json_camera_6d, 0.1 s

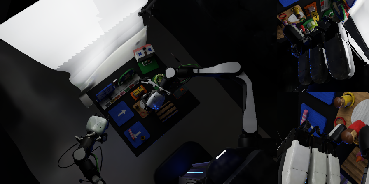R 46 48 1354, -8 27 96, 40 -87 28, 18, tips 41 93 66, 43 49 71, 23 74 5, 38 72 -9, 49 71 -26. L -166 201 1226, 62 30 73, 15 -95 27, 17, tips 34 -94 73, 35 -50 74, 17 -76 7, 31 -76 -4, 42 -79 -24. Camera 1392, 0 -28 -96
{"right": {"position": [0.046, 0.048, 1.354], "rotation": [-0.912, -0.409, 0.041, 0.403, -0.870, 0.283], "gripper": 0.018, "thumb": [0.041, 0.093, 0.066], "index": [0.043, 0.049, 0.071], "middle": [0.023, 0.074, 0.005], "ring": [0.038, 0.072, -0.009], "little": [0.049, 0.071, -0.026]}, "left": {"position": [-0.166, 0.201, 1.226], "rotation": [-0.771, 0.057, 0.634, 0.151, -0.951, 0.270], "gripper": 0.017, "thumb": [0.034, -0.094, 0.073], "index": [0.035, -0.050, 0.074], "middle": [0.017, -0.076, 0.007], "ring": [0.031, -0.076, -0.004], "little": [0.042, -0.079, -0.024]}}

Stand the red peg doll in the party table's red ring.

{"right": {"position": [0.035, 0.075, 1.349], "rotation": [-0.971, -0.241, -0.003, 0.230, -0.929, 0.290], "gripper": 0.000, "thumb": [0.041, 0.093, 0.066], "index": [0.043, 0.049, 0.071], "middle": [0.023, 0.074, 0.005], "ring": [0.038, 0.072, -0.009], "little": [0.049, 0.071, -0.026]}, "left": {"position": [-0.166, 0.201, 1.226], "rotation": [-0.772, 0.057, 0.633, 0.152, -0.951, 0.271], "gripper": 0.021, "thumb": [0.034, -0.094, 0.073], "index": [0.035, -0.050, 0.074], "middle": [0.017, -0.076, 0.007], "ring": [0.031, -0.076, -0.004], "little": [0.042, -0.079, -0.024]}}
